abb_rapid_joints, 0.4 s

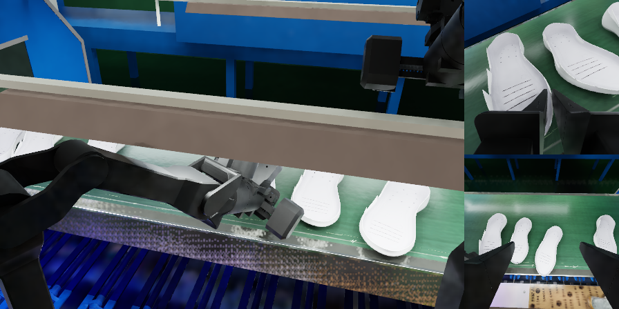R joints 1 86 120 -74 -1 0, 355 -205 303, 76 2 -65, 2 -100 -1, 86. L joints -30 91 53 6 -12 9, 412 14 45, 82 -24 -52, -41 -88 -24, 4. Camera -194 -80 496, 83 22 -51, 26 -97 0
T_ROB_R: MoveAbsJ [0.8,86.2,120.0,-74.1,-0.8,-0.2], vmax, fine, tool0;
T_ROB_R: g_MoveTo 86.0;
T_ROB_L: MoveAbsJ [-29.9,90.9,53.4,5.7,-11.6,9.2], vmax, fine, tool0;
T_ROB_L: g_MoveTo 4.4;

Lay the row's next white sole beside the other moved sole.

T_ROB_L: MoveAbsJ [-30.5,93.9,54.7,4.8,-11.9,9.3], vmax, fine, tool0;
T_ROB_L: g_MoveTo 0.0;
